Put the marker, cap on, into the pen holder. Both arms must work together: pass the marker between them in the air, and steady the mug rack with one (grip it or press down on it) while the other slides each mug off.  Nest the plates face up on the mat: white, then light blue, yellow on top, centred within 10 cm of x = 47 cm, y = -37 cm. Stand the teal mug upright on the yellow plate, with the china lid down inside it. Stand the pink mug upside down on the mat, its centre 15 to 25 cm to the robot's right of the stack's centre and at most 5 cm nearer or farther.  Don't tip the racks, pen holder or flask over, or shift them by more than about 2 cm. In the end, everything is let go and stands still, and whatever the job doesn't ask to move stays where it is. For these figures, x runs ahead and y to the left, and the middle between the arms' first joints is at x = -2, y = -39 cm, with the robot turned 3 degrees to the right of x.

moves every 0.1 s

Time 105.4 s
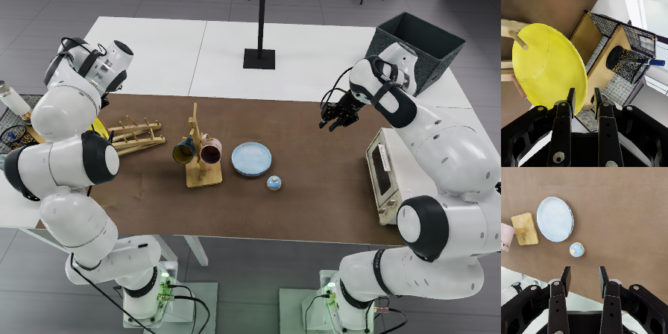C557 R572689417458591499591542501042e601621297 L335695435431569481447433448027e398628331

hold
hold
L499502501
L499502502
L500501502
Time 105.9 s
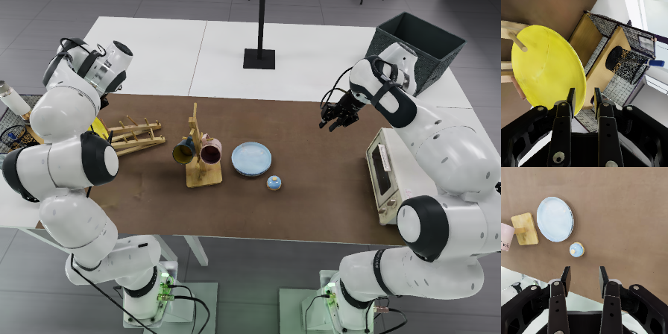C557 R572689417458591499591542501042e601621297 L335695435431570481447433448027e398628330

L500501502
L500501502
hold
hold
hold
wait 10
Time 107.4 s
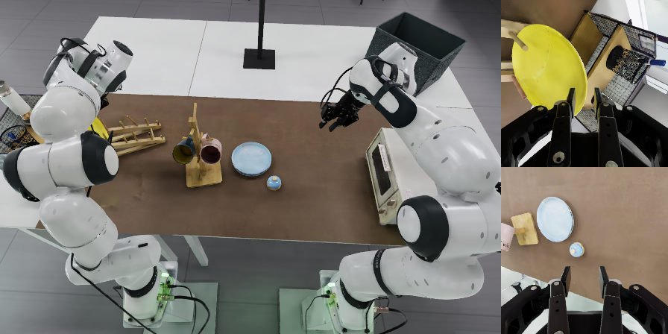C557 R572689417458591499591542501042e601621297 L335696435431570481447433448027e398628330

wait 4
L495505497
L489511496500501500500
L484516495
L481520493500502500500
L483519492
